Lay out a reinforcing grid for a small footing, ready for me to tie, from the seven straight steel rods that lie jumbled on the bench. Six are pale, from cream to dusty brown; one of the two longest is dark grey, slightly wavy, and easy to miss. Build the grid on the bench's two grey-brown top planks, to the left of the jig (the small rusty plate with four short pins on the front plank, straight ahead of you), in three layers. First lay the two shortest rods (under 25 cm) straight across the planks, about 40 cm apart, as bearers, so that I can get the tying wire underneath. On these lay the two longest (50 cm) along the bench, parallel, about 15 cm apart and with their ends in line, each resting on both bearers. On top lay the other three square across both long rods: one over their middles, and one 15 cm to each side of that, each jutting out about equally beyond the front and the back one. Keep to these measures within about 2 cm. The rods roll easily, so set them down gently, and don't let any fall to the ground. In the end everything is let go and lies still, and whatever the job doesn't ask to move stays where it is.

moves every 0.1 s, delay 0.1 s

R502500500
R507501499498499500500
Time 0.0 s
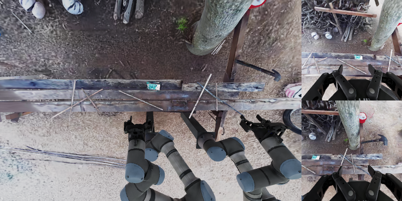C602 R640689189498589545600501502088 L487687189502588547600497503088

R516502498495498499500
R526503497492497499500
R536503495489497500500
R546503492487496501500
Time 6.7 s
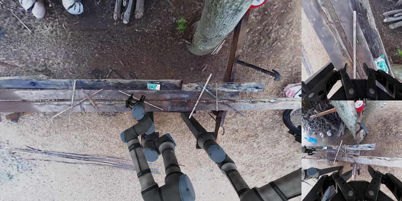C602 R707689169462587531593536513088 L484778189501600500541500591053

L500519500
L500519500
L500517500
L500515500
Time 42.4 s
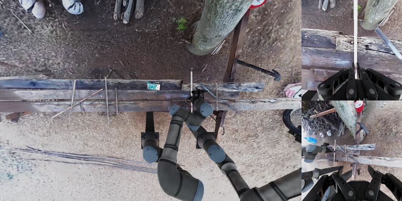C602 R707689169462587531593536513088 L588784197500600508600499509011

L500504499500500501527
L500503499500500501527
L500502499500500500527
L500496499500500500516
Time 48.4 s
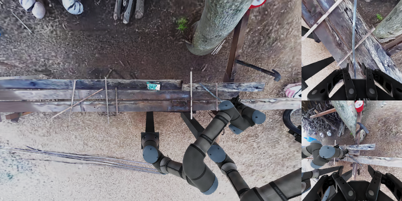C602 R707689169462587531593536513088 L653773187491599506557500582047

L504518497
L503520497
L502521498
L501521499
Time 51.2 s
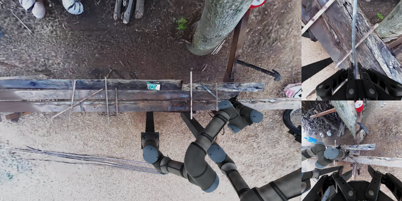C602 R707689169462587531593536513088 L654778186490599507557500582018

L501477500
L501475500
L501474500
L501473500
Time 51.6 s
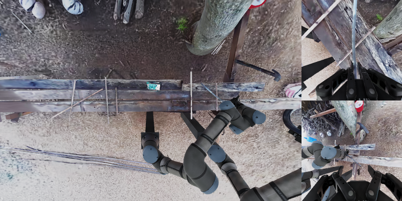C602 R707689169462587531593536513088 L654773186490599507557500582018

L501477500
L501483500
L501488499
L501493499
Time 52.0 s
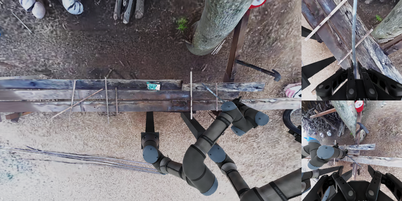C602 R707689169462587531593536513088 L654768186490599507557500582018

L501495499
L501496500
L501496500
L501497500
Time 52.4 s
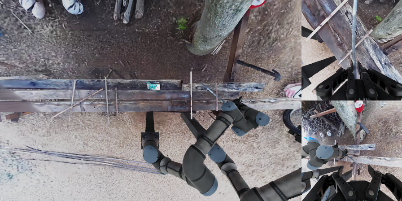C602 R707689169462587531593536513088 L654768186490599507557500582018

L501498500
hold
hold
hold
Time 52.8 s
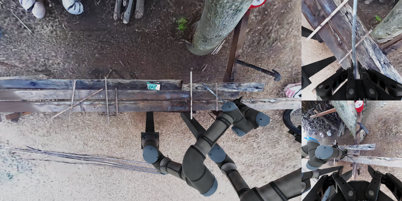C602 R707689169462587531593536513088 L654767186490599507557500582018

hold
L498501501
L494502503499504500490
L486504506499508500490
L477507509498514500490
L467510511498519499490
L459512513498524499490
L452514513499528499490
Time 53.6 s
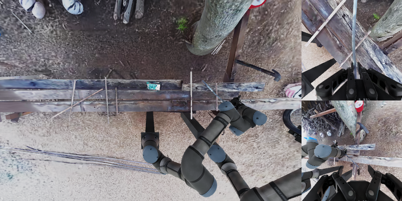C602 R707689169462587531593536513088 L650768188491599507565500576018

L446516512499531499490
L442517511499533499490
L440518509499534500490
L440517506500534500490
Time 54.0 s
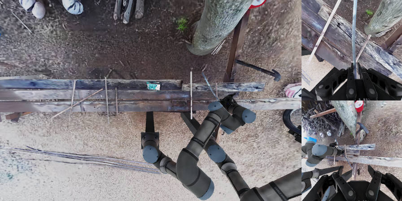C602 R707689169462587531593536513088 L638771191494600508581500558018

L442517503500532500490
L446515501500530500490
L452514499500526500490
L460511498500522500490
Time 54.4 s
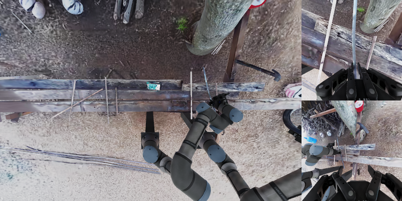C602 R707689169462587531593536513088 L624775191497600509594500534018

L470509498500516500490
L480506499500511500490
L488504499500506500490
L493503499500503500490
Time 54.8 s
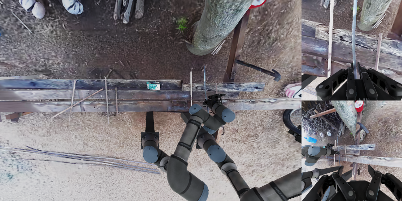C602 R707689169462587531593536513088 L617777191498600509598500520018

L496502500
L497501500
L498501500
hold
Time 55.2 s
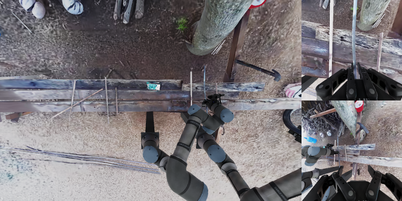C602 R707689169462587531593536513088 L616777191499600509598500518018

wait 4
L500504499
L500508499
L501512499
L501515498
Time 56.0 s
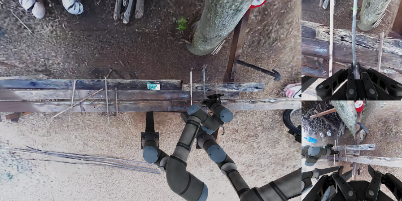C602 R707689169462587531593536513088 L615778191499600510598500518018

L500517499
L500517499
L500516499
L500515500
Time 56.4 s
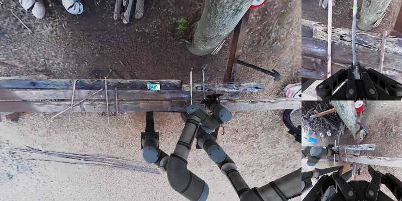C602 R707689169462587531593536513088 L615781191499600510598500518018

L500513500
L500511500
L500508500
L500507500
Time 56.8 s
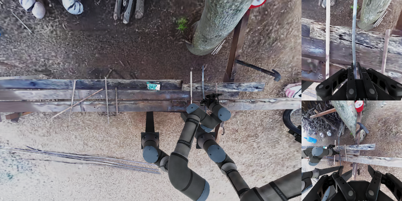C602 R707689169462587531593536513088 L615784191499600510598500518018

L500505500500500500520
L500503500500500500520
L500502500500500500520
L500502500500500500520
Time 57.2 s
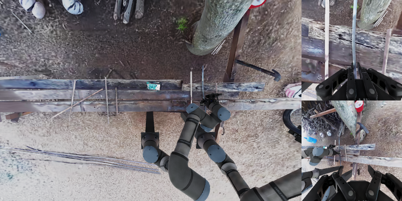C602 R707689169462587531593536513088 L615785191499600510598500518022

L500496500500500501512
L500490500
L500484500500500501509
L500478500500500500509
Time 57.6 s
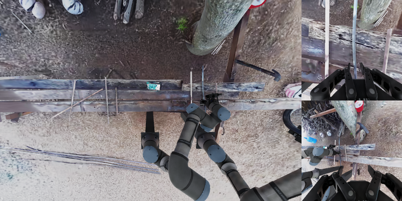C602 R707689169462587531593536513088 L615785191498600509598500518038

L501474500500500500509
L501478500500500500509
L501478500
L501477500
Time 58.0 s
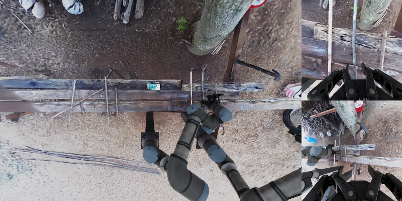C602 R707689169462587531593536513088 L615780191498600509598500518047

L501476500
L501479500
L501484500
L501489500
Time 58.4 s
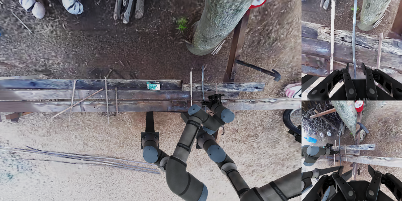C602 R707689169462587531593536513088 L615775191498600509598501518047

L501493500
L501495500
L501497500
hold
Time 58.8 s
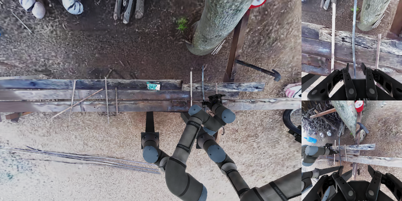C602 R707689169462587531593536513088 L615773191498600509598501518047

hold
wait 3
L515501503
L550500509502500500500
L585501511503500500500
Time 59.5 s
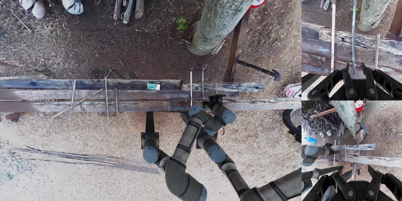C602 R707689169462587531593536513088 L616773191498600510598500518047

L594503510503500501500
L576503506
L551503503
L528503501
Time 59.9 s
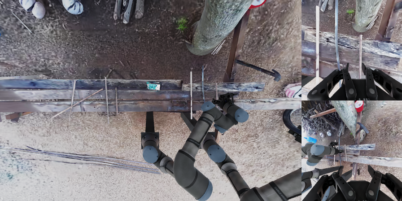C602 R707689169462587531593536513088 L636773194498599512598500518047

L513503500
L506502500
L502502500
hold
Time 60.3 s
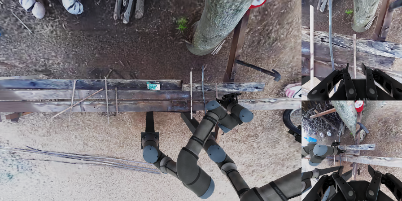C602 R707689169462587531593536513088 L641773195497599513598500518047

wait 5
L499504499
L500509499
L500513499
L501516499
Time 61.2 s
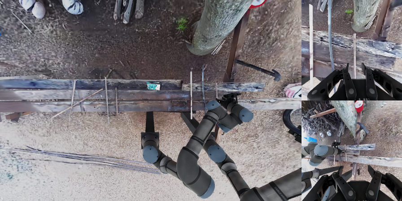C602 R707689169462587531593536513088 L641774194497599512598501518047

L501518499
L501519499
L501519500
L501519501
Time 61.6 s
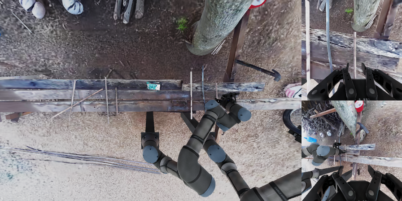C602 R707689169462587531593536513088 L641778194497599512598501518047

L500517501
L500515501
L500512501
L500509501
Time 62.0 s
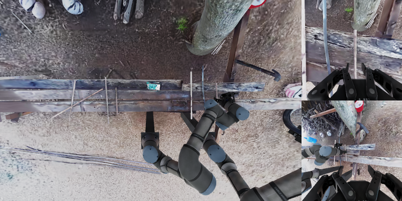C602 R707689169462587531593536513088 L641782194497599512598501518047

L500507501
L500505501
L501504501
L501503501
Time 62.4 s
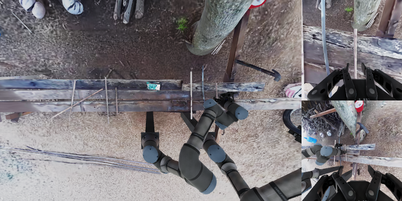C602 R707689169462587531593536513088 L641784195497599512598501518047

L501502501500500499460
L501501501500500499460
L500501500500500499460
L500501500
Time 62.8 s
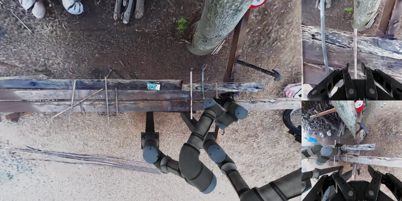C602 R707689169462587531593536513088 L641785195498599512598500518040

L500500500500500500468
L500500500500500500483
L500495500500500500491
L500491500500500500491
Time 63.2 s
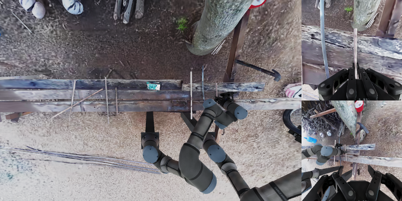C602 R707689169462587531593536513088 L641785195498599512598500518010

L500485500500500500491
L500480500
L501476501
L501474501
L501473501
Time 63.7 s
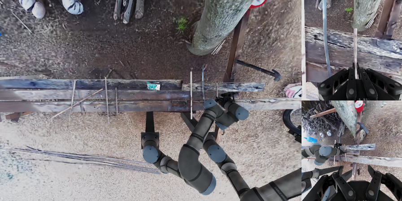C602 R707689169462587531593536513088 L641781195498599512598500518010

L501478500
L501477500
L500477500
L500475500
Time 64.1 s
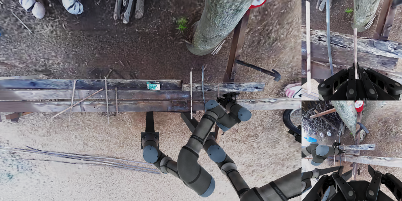C602 R707689169462587531593536513088 L641776195498599512598500518010

L500474500
L501473500
L501478501
L501483501
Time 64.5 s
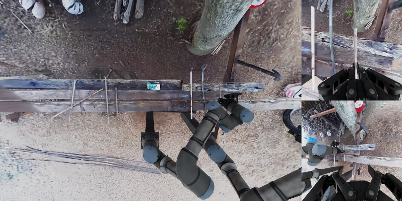C602 R707689169462587531593536513088 L641771195498599512598500518010

L501489500
L500493500
L500495500
L500496500
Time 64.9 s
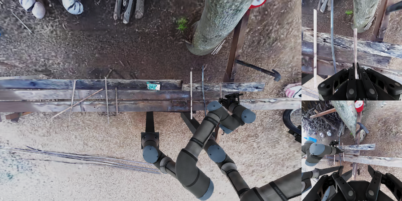C602 R707689169462587531593536513088 L641768195498599512598500518010

L501497500
L501498500
hold
hold
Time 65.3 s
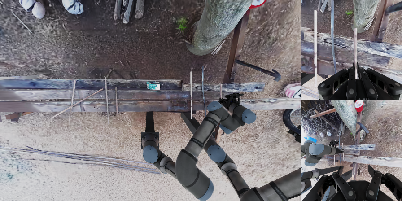C602 R707689169462587531593536513088 L641767195498599512598500518010

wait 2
L494501503
L478500511500501501491
L453500521499502501491
L423499532498503501491
L393500538497504501491
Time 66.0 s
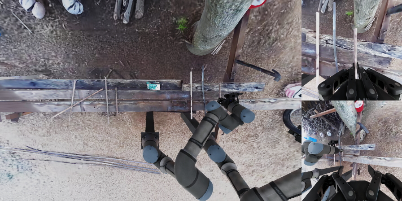C602 R707689169462587531593536513088 L636767197498599512598500517010

L367501537496506501491
L390502528497505501491
L376504520497505501491
L365507510497506501491
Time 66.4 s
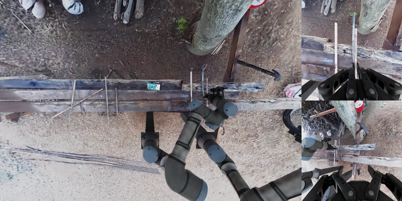C602 R707689169462587531593536513088 L609767205497599510599502513010

L391507505497505500491
L379510495497505500491
L375514483497506499491
L401512483497505499491
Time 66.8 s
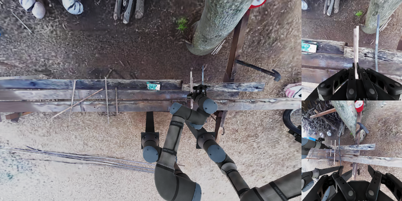C602 R707689169462587531593536513088 L580768206497600507600502509010

L396515473497505499491
L400518465498505499491
L402520457498505498491
L411521454498505498491
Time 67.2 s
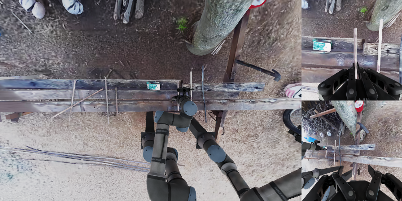C602 R707689169462587531593536513088 L555771200498600505600502505010

L427520456499505498491
L447516465499504499491
L467512476
L481508485
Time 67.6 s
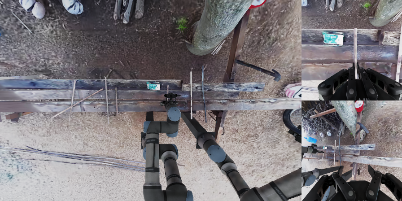C602 R707689169462587531593536513088 L536776190500600504600500501010

L491505492
L495503496
L498502498
hold
